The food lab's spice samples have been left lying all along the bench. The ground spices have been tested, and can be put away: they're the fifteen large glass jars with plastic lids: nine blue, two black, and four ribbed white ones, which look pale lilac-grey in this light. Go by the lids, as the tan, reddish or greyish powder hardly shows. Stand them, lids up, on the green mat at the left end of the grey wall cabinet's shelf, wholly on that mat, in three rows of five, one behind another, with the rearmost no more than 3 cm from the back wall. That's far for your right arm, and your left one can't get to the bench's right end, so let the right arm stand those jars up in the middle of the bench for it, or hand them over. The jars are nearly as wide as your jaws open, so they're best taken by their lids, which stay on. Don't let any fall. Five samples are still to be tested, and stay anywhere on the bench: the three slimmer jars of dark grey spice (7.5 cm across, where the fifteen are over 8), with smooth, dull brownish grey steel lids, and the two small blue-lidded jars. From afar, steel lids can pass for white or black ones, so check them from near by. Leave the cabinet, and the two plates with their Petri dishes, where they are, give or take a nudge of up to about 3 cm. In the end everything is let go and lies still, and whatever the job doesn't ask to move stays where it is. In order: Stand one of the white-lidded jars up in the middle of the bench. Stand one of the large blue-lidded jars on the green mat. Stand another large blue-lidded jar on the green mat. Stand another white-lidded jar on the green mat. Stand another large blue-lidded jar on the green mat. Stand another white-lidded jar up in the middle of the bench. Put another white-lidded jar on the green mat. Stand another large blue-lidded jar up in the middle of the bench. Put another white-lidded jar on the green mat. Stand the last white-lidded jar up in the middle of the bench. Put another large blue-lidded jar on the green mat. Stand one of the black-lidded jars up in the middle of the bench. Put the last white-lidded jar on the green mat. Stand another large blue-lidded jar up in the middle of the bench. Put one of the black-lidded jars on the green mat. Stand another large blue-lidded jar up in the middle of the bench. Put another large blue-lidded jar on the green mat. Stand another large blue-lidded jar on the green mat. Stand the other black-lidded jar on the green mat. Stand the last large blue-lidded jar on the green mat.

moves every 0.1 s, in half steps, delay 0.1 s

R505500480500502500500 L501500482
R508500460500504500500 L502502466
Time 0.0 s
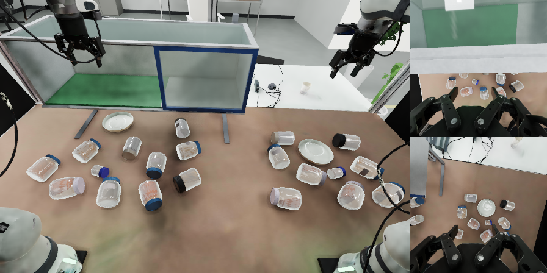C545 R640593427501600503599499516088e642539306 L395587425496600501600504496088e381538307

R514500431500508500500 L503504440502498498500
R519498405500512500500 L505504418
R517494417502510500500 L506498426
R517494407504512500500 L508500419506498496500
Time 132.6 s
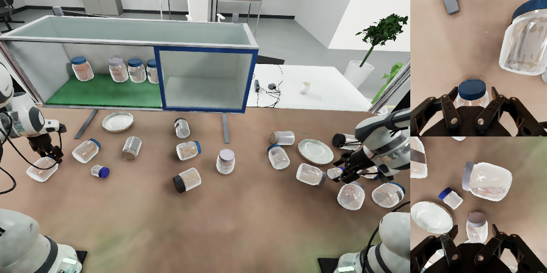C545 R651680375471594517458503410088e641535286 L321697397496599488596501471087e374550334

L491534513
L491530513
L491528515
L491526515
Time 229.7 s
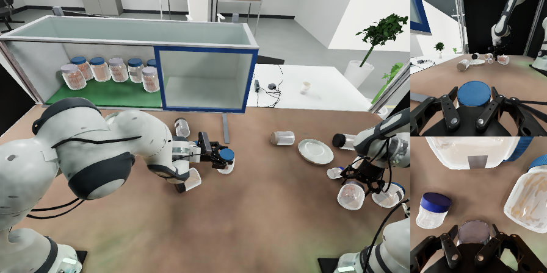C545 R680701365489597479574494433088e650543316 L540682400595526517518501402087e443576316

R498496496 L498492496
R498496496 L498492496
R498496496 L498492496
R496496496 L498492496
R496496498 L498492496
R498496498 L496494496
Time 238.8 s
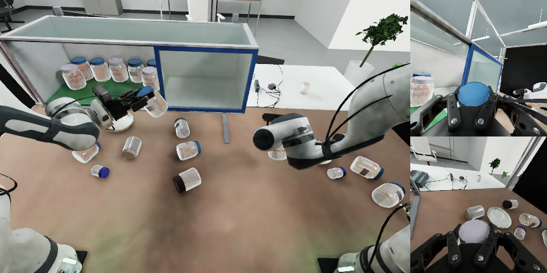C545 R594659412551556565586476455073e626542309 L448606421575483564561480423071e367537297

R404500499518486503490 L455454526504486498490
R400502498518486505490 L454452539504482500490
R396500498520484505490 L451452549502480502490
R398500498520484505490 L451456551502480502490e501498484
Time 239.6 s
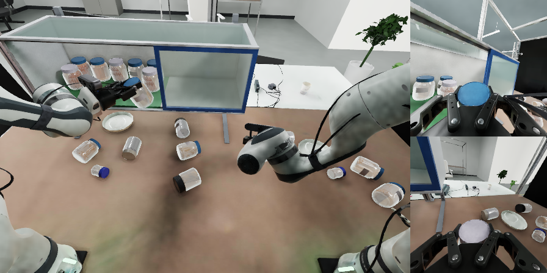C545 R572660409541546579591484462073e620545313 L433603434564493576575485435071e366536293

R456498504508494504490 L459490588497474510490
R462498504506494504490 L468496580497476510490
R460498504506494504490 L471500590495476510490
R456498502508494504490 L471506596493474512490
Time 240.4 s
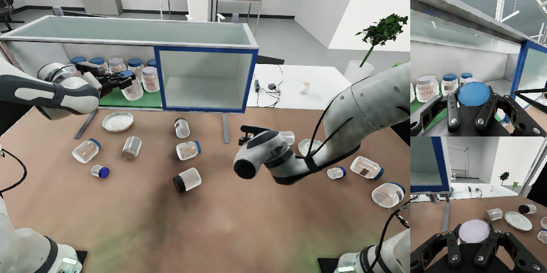C545 R566660408537543582593487465073e617546315 L420606453547511588588493454071e374537301

R411506493514488505490 L475504596494478508490
R397508490518484507490 L476508601493476510490
R401508491516486507490 L481506591494478506490
R395516488518484507490 L485504589494480506490
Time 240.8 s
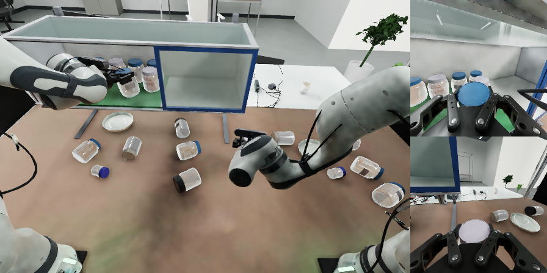C545 R556660407532538587595490470073e613549317 L415608463538519591593497462071e381538308

R391520488519484509490 L489506587496482504490
R387522488521484509490 L487504585496482502490
R395532490519486509490 L489504587496484500490
R409538491514488507490 L493504585496486498490
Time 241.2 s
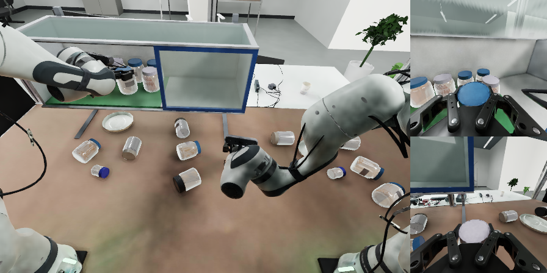C545 R546663405526531591597495475073e608553320 L412610470531524592595501468071e387540314

R424542494512490507490 L496504578498488498490
R440536497510492505490 L502502566500490498490
R452530501508494506490 L507500556500492498490
R462526500506494504490 L511498547502494496490
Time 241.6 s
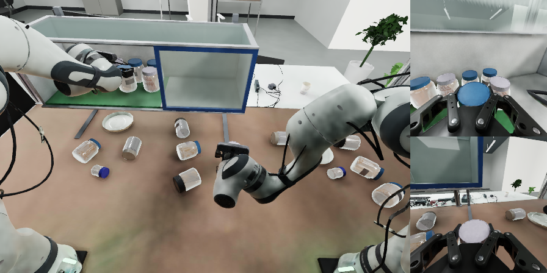C545 R539668404523528593597497477073e602559324 L410612478526527593596502472071e392543320

R466522500506494504490 L512494541502496494490
R470520498506494504490 L512492537504496494490
R470518498506496504490 L510492536504498494490
R470520496506496504490 L510492536504498494490
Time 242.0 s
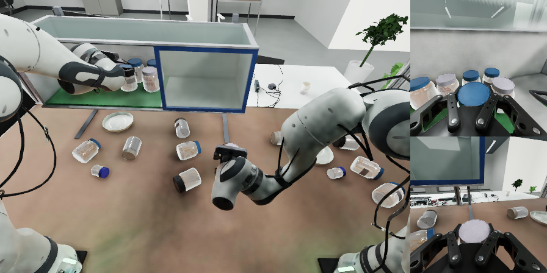C545 R538671404522528593597498478073e600561325 L410612480525527593596502473071e394545323

R468518496506496504490 L512494535502498494490e533520520
R470514496506494504490 L514492531e533518518
R472510498504494504490 L516492527
R474504497504494502490 L519490523
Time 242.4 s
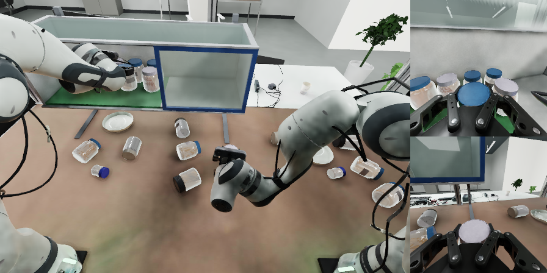C545 R537674404522528594597498478073e599563326 L408613482524527593597501475071e395546324

R474502497504496502490 L523488519
R474500497504496502490 L521488517
R474502495504496502490 L519490515
R478502495504496502490 L513494511
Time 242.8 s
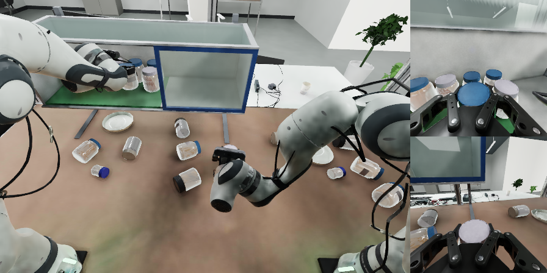C545 R536673404521527594598499478073e599564326 L410612484525527593597500474071e397547325

R486504497 L504498508
R494502500
R500502502
R502498504
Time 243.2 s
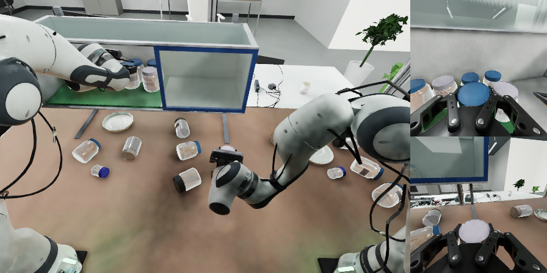C545 R534674404520526595598500480073e597565326 L411612485525526593597500474071e399547325

R504498502
hold
hold
L500500496
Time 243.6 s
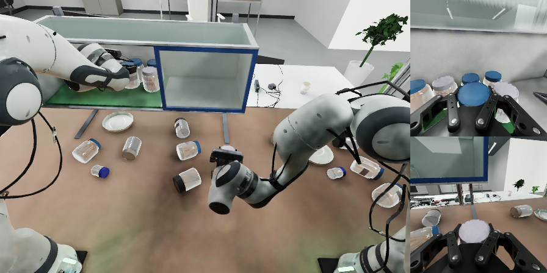C545 R534674404520526595598500479073e597565326 L411611485525526593597500474071e399547325

L500500496
L500500496
L500500496
L500500496
L500500496
L500500496
L500500496
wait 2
L500498498
L500496498
L500496498
L500496498
L500496498
R498496498
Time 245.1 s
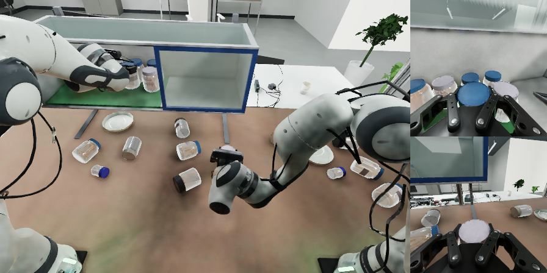C545 R534674404520526594598500479073e597565326 L411611485525526593597500474071e398547325

R498496498
hold
hold
hold
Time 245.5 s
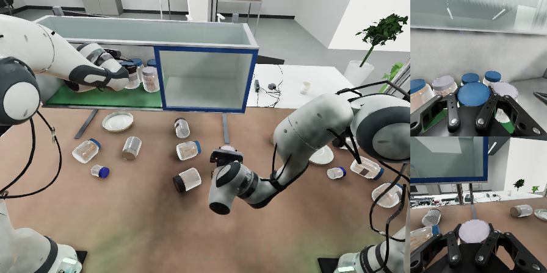C545 R534674404520526595598500480073e597565326 L411611485525526593597499474071e398547325

hold
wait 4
R500504500 L501504514
R500508500496500500490 L501508526
R500516500 L502518532
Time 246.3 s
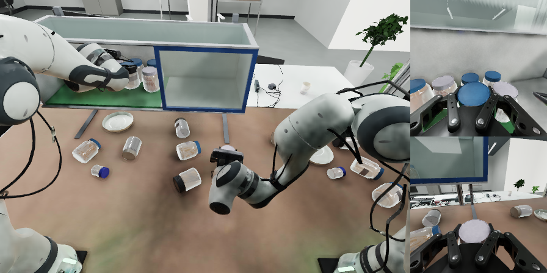C545 R534674404520526595598500480073e597564326 L411611485525526593597499474071e398547325

R500524500 L502524536498500502490
R498524500 L502526536
R498530500 L504530534
R496534500 L506532532
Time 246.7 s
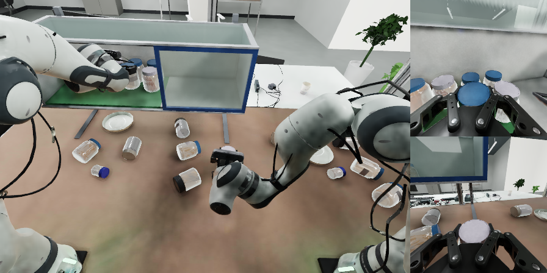C545 R535675403520527594598499480073e597564326 L411613486525526593597499474071e398548327

R496538502 L506532528
R494540502 L503530526
R492542504 L501528526e535526522
R492542506 L501528524e537526522
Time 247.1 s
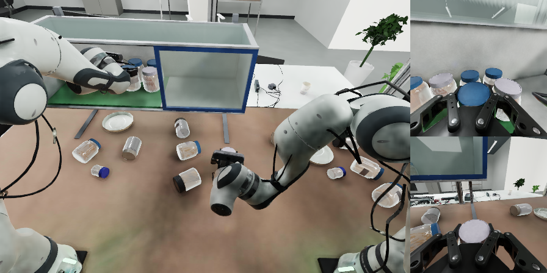C545 R535677403519527594598499480073e597565327 L411617487526526593596500473071e400549328

R492538506e489532525 L501526524
R490534509e491530523 L505522520
R492528508 L507516518
R492524506 L507510516
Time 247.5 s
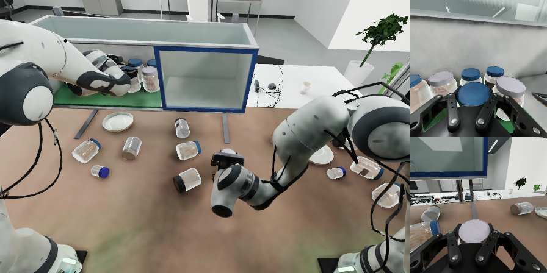C545 R535679403519528594598499481073e597566328 L411618488526526593596500473071e401550329

R490522507 L507510516
R490520505 L507510516
R490520505 L507510516
R492516504 L507510516
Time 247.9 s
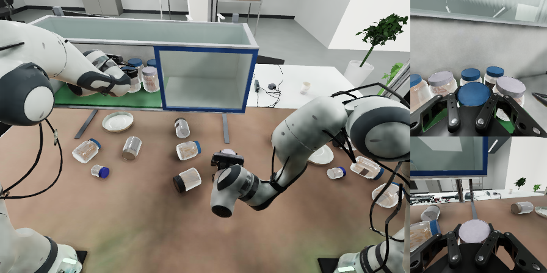C545 R535680403519527594598499480073e597567329 L411618488526526593596499474071e402551329

R494510504 L507510514
R498510502 L503510510
R500510500 L498510506
R502510498 L496510500
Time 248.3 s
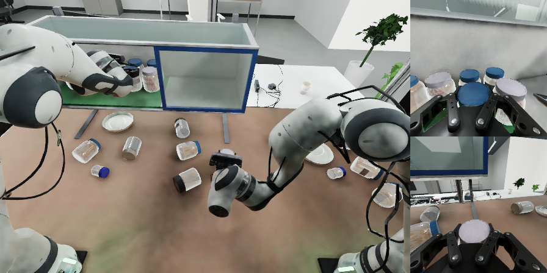C545 R534681404520526594598500479073e596569330 L412618490526526593596500474071e404552330

R502510496 L494510496
R502510496 L494510496
R502508496 L494510494
R502508496 L494510494
R502508496 L494510494
R502508496 L494510494
R502508496496498500516 L494510494498498502518
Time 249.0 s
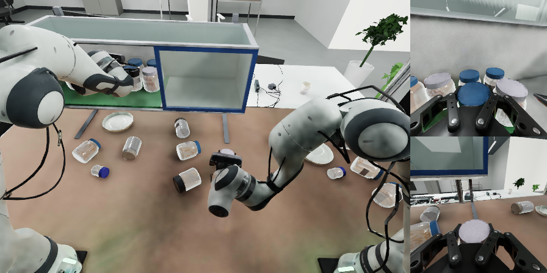C545 R534681404520526594598500479073e596569330 L412618490526526593596500474071e404552330

R502508496496498500516 L494510494498498502518
R502508496496498500516 L494510494498498502518
R506500500 L498504498500500500508
R504490502 L502490502
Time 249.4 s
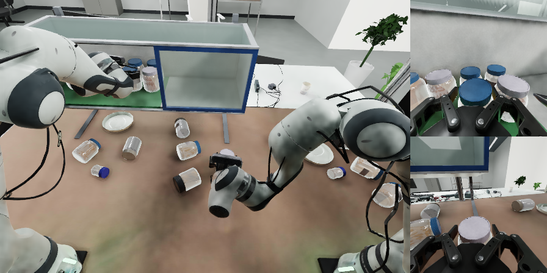C545 R534684403519529594598500480088e596570330 L411621489524528593597500475088e404553331

R502484502 L504484502
R502484502 L504484502
R502484502 L504484502
R502484502 L504484502
R502484502 L504486502
R502486500 L504488502
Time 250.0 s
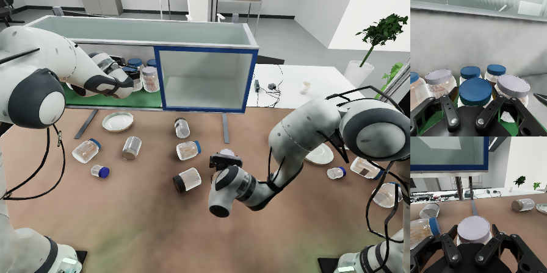C545 R534683404519529594598500480088e596570330 L411621489525527593597500475088e404553331

R502482492 L500490492
R501478486 L497490482500500502500
R496462470 L492488464496500502500
R494446456 L487490447494500502500
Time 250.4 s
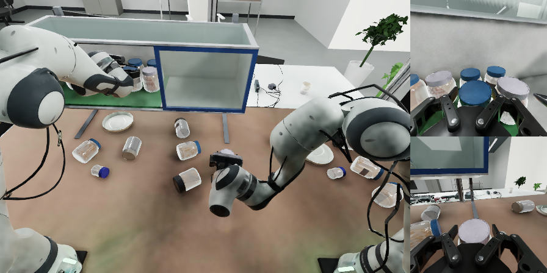C545 R533680403518528594598501481088e597567329 L411619490525526593597500475088e403552330

R495432444 L484490423490502503500
R500424436498504496500 L483490405486502505500
R513430443494504494500 L489492400484504505500
R526438455489504491500 L495494402484506505500
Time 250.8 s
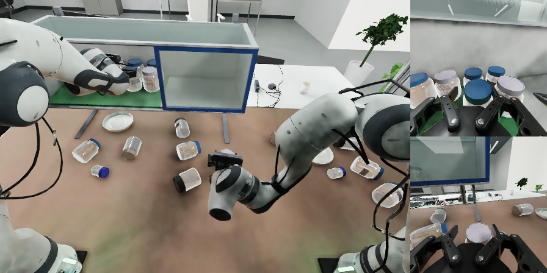C545 R530670396516527595599501483088e600561324 L408616482523530593597500476088e399547325

R547452473481502487500 L511504405488510503500
R561466489473498483500 L523514409490514503500
R580480506465494482500 L543528405492520502500
R595486517461492480500 L555536403492522502500
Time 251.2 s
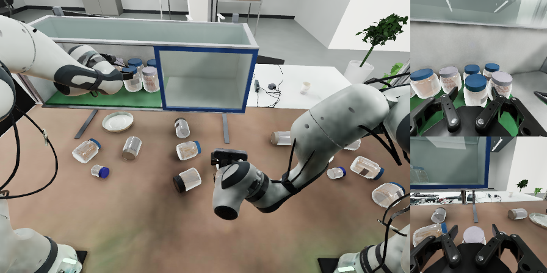C545 R536663394516533593599492486088e607553318 L409616472525533591596498474088e393542317

R579488512469494484500 L550530419494520500500
R579490512469494484500 L558528423498524498500
R575494510469494484500 L564526422500526498500
R571498510469494484500 L566528424500526498500
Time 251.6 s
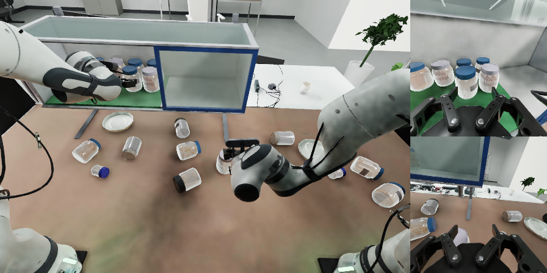C545 R551663399514547587598480495088e618545312 L417621462533534588594497466088e388540313

R577496520467494484500 L572528420500526498500
R580496526467494482500 L578528418500528498500
R576494526469494482500 L576526422500526498500
R576494528469494484500 L576526422500526498500
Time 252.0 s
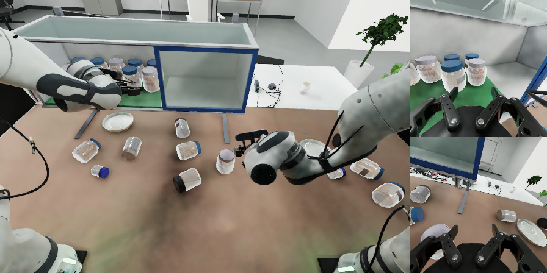C545 R562664403516557581595470502088e624542308 L425625454541534585591495458088e386539310

R574496526469494484500 L574526424502526498500
R576498528469494484500 L576526426502528498500
R576500530471492486500 L576526428502528498500
R576500532471492486500 L574526428500526500500
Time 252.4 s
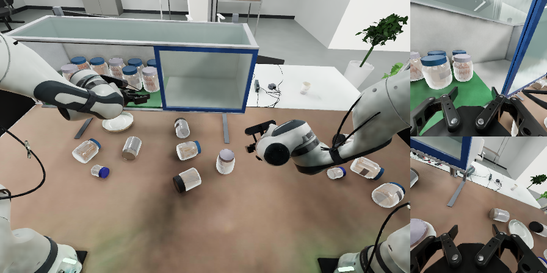C545 R578665408520567571590459514088e629540307 L437630446551532580585494448088e385538308

R578502532471490488500 L574526430500526500500
R553498525477494491500 L559518441500522500500
R553498525480492493500 L559520443500522500500
R556500527477492491500 L559522443500522500500
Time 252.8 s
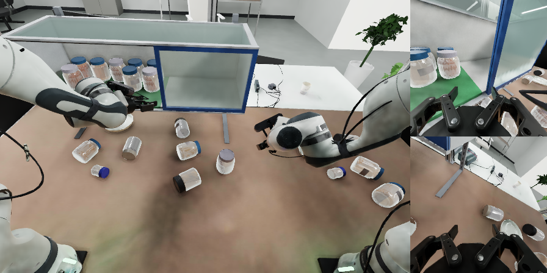C545 R590667412522574564586454524088e632540307 L445633440557532576581493442088e386538308

R566502530475490491500 L567528438500524500500
R552498527480492493500 L555524445500522502500
R554500531482492495500 L557530447500522502500
R556504531480490493500 L559534447500522502500
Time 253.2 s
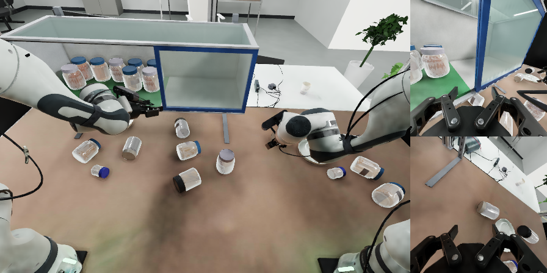C545 R600669415524578558581452532088e634540308 L452636435562530572577492437088e387538308

R564508535477488491500 L567540444500524502500
R550506531482490495500 L557538453500520504500
R552512535482490495500 L558544455500520504500
R554516539480488495500 L560548457500522506500
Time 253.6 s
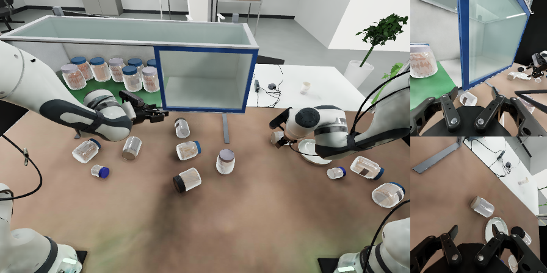C545 R611670418526581552575449542088e637540309 L460638429568529568572492431088e389538308

R562522543476486493500 L566554454500522504500
R546522542480490497500 L556550459498520506500
R549524545480490499500 L560554457498520506500
R551526551478488499500 L562554457498522506500
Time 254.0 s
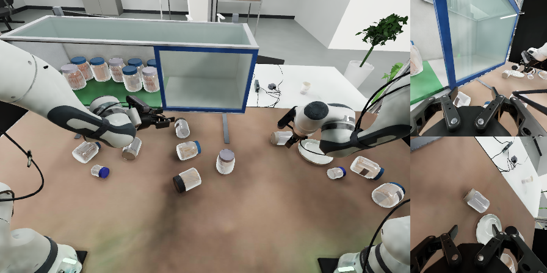C545 R623671420528585545569449552088e639540310 L468642424572528564568493427088e392539309

R561528555476486497500 L569556452500524504500
R547524553482488501500 L556552459498520504500
R551526553482488501500 L558556457498522506500
R553526553480486501500 L560558457498522506500
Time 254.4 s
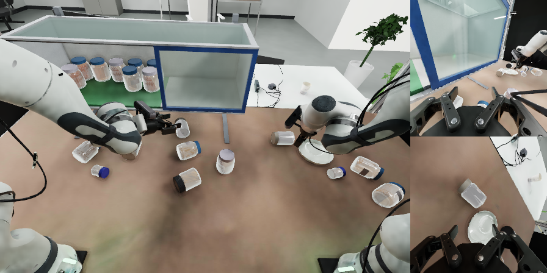C545 R634673423529588538563452562088e642541313 L476646420576527558562493422088e397541310

R563526557478484499500 L567558452500524506500
R551522553482488501500 L558554461500520506500
R557522553482488499500 L560556461500522506500
R561524551480488499500 L564558462500522506500
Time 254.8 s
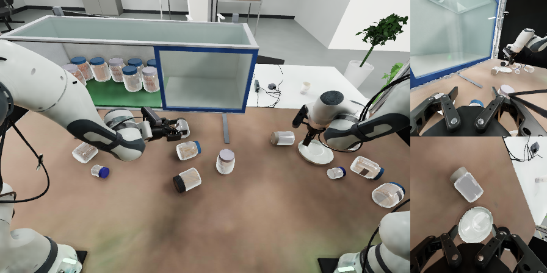C545 R646675426529590532554457572088e646543317 L484651414581526552555494417088e403543312

R571524552478486497500 L570560458500524506500
R555522549482488499500 L560556465500520506500e564528506
R557522551480488501500 L562558463500520506500e568532504
R559524551478486499500 L564560462500522506500
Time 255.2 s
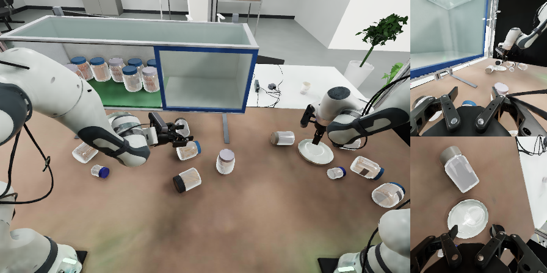C545 R657676429530591526548461579088e649545320 L491656410584525547550496413088e408545313

R567524552476484499500 L568564460500522506500
R551522551480488501500 L554556469498518506500
R553524551480488501500 L556560469498518506500
R559524551478486501500 L560560465498520504500
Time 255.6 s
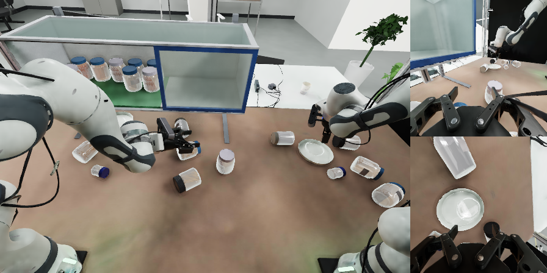C545 R668677432533592520539468586088e653548324 L499661406587525541543498410088e415549313

R567524550476482501500 L568564460498522504500
R553524547480486503500 L556560465498518504500e566542498
R553524549480486503500 L556562463498518506500e568544494
R549526545480488503500 L552560465498518506500
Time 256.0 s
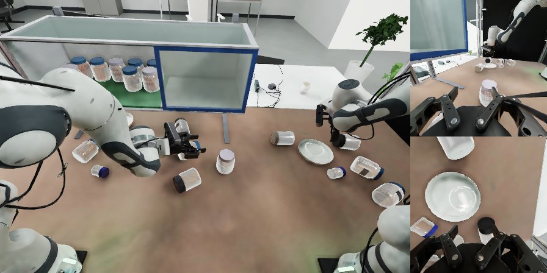C545 R680678435535593513530476592088e657551328 L507665401590524535537499407088e421553314

R545524546480488503500 L550556467498516504500
R538522544482490503500e519544549 L543552474496514504500
R524522541486492505500e514540543 L533546480496512504500
R518522537488494507500 L527542480494510504500
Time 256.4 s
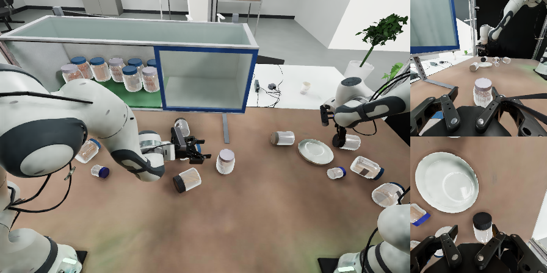C545 R689679437537592508522483596088e660554331 L513669398592524530531501405088e426556313

R514522533490496505500 L525538481494510502500e543532488
R510520532490496505500 L523538479494510502500e541530484
R510520530490498505500 L521538479494508504500
R508520530492498504500 L519540481492508504500
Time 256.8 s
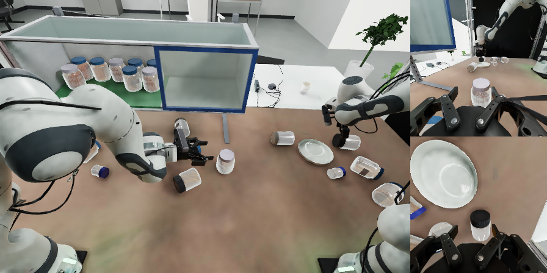C545 R692679438538592506519486597088e662556333 L516671397593523528528502404088e429558313

R508520530492498506500 L519536483492506504500
R508520530492496506500 L517534485492506502500
R504520528494498506500 L513532487492504502500
R499520526494500506500 L509530489492504502500e531524484
